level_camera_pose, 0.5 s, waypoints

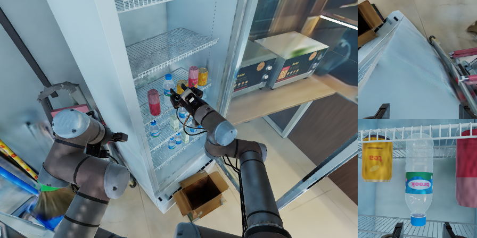R -10 460 611, -54 0 84, -84 0 -54, 53. L -284 594 439, -2 88 48, -100 -2 0, 87. Camera 1666, 0 73 68, 100 1 0
R498615403446500584416500446053 L429649360498588548400498500087

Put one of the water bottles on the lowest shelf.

R488614421446500584416500446053
